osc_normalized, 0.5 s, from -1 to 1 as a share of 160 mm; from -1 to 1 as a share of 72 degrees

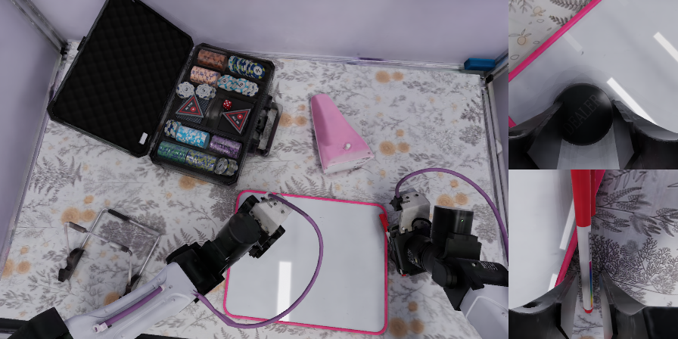R 273 -309 16, 32 11 -94, 34 -94 0, 22. L 317 -9 24, 56 -53 -64, -69 -73 1, 41. Camera 222 3 759, 28 2 -96, 7 -100 0

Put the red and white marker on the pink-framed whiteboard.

[0.000, 0.000, 0.000, 0.000, 0.000, 0.000, 0.51, 0.000, 0.002, -0.007, 0.000, 0.000, -0.003, 1.00]
